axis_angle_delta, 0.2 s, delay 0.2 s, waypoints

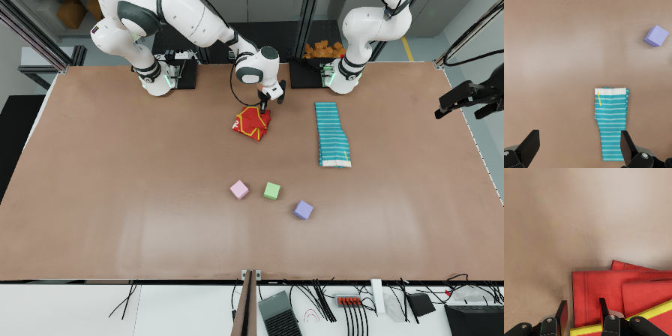R 161 76 25, 1 -2 -100, 99 -14 1, 40. L 547 521 521, -1 4 -100, -6 -100 -4, 89. Camera 824 29 937, -33 -2 -94, 0 100 -2

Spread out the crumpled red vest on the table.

right position: -0.2 0.7 -1.9; rotation: 0.95 0.30 0.05 1.4; gripper: 4.0
